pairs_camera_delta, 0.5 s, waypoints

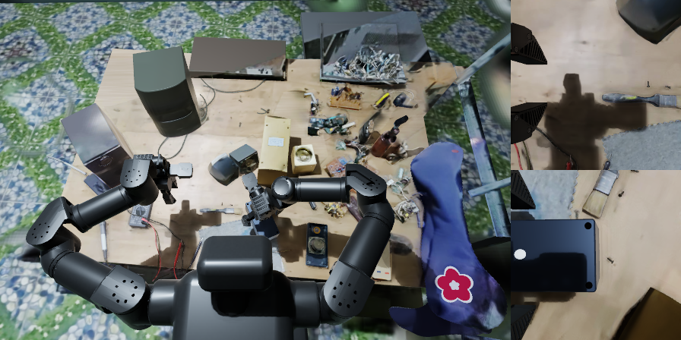R 28 197 1227, 0 41 91, 92 -35 15, 108. L -317 91 1176, 0 41 91, 1 91 -41, 48. Camera 1244, -1 -41 -91

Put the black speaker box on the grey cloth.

R: position x=+0 y=+1 z=+0 grip=-40 | L: position x=+0 y=+0 z=+0 rotation rx=-0.4 ry=+0.2 rz=-0.3
